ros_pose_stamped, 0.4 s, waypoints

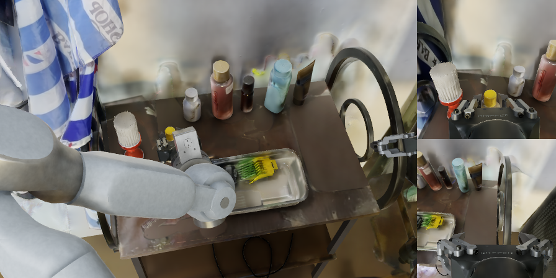R 429 -226 227, 57 8 -82, 13 -99 -1, 102. L 574 208 111, 82 19 -54, 22 -97 0, 33. Camera -10 184 957, 55 -6 -84, -11 -99 0
right_pose: {position: {x: 0.4288, y: -0.2264, z: 0.2266}, orientation: {x: -0.951, y: -0.061, z: -0.302, w: 0.022}}
right_gripper: {position: 0.1018}
left_pose: {position: {x: 0.5736, y: 0.2085, z: 0.1106}, orientation: {x: -0.873, y: -0.099, z: -0.475, w: 0.053}}
left_gripper: {position: 0.0328}

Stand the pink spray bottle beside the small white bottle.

left_pose: {position: {x: 0.5633, y: 0.2049, z: 0.1161}, orientation: {x: -0.873, y: -0.099, z: -0.475, w: 0.052}}
left_gripper: {position: 0.0336}
